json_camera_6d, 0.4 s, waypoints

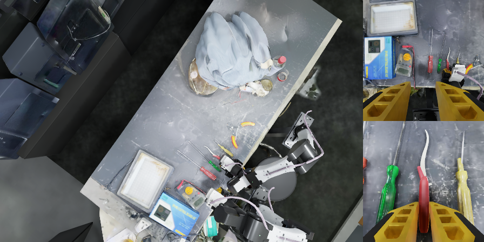R 228 219 1330, -51 -33 79, 59 -81 4, 14. L 145 313 1030, -39 -21 90, 54 -84 4, 35. Camera 1356, 0 -6 -100
{"right": {"position": [0.228, 0.219, 1.330], "rotation": [-0.626, -0.490, -0.606, 0.590, -0.806, 0.044], "gripper": 0.014}, "left": {"position": [0.145, 0.313, 1.030], "rotation": [-0.745, -0.498, -0.444, 0.540, -0.841, 0.036], "gripper": 0.035}}

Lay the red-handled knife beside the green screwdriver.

{"right": {"position": [0.228, 0.217, 1.327], "rotation": [-0.619, -0.495, -0.610, 0.599, -0.800, 0.041], "gripper": 0.000}, "left": {"position": [0.145, 0.313, 1.030], "rotation": [-0.745, -0.498, -0.445, 0.540, -0.841, 0.037], "gripper": 0.035}}
